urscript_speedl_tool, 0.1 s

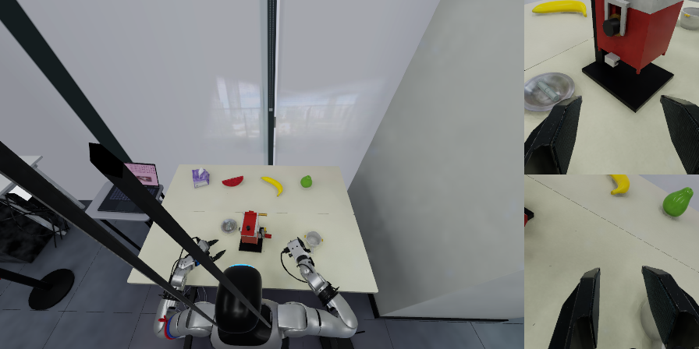R 130 896 385, -16 36 92, 87 -39 30, 32. L -217 896 363, 74 28 61, 64 -1 -77, 59. Camera 1005, -2 74 67, 100 3 0

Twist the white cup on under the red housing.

speedl(in_tool([-0.172, 0.099, -0.040, -0.70, -0.17, 0.95]), a=5) # right
rq_move(154) # right
speedl(in_tool([0.000, 0.000, 0.000, 0.00, 0.00, 0.00]), a=5) # left
rq_move(69) # left
